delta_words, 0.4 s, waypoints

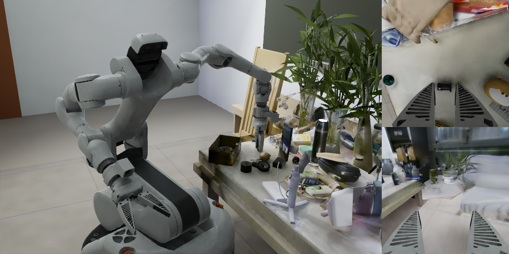R -120 672 997, 62 38 -69, -74 0 -67, 119. L 372 825 1931, 0 100 0, 12 0 -99, 48. Base. Camera 846, 0 34 94, 100 0 0

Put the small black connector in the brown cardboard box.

R right 0 L right 4 tipaway 0 close 6
